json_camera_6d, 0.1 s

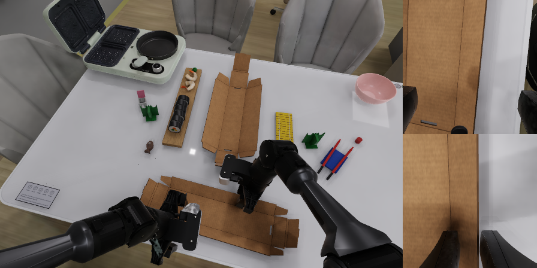R 111 175 691, -24 60 76, 27 -71 65, 16. L -58 221 608, 28 37 89, -24 92 -31, 83. Camera 695, 0 -55 -83
{"right": {"position": [0.111, 0.175, 0.691], "rotation": [-0.931, -0.365, -0.007, 0.274, -0.710, 0.649], "gripper": 0.016}, "left": {"position": [-0.058, 0.221, 0.608], "rotation": [0.931, 0.125, -0.343, -0.240, 0.919, -0.314], "gripper": 0.083}}

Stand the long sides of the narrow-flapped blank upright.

{"right": {"position": [0.111, 0.175, 0.691], "rotation": [-0.931, -0.365, -0.007, 0.274, -0.710, 0.649], "gripper": 0.011}, "left": {"position": [-0.058, 0.221, 0.608], "rotation": [0.931, 0.126, -0.343, -0.240, 0.919, -0.314], "gripper": 0.083}}
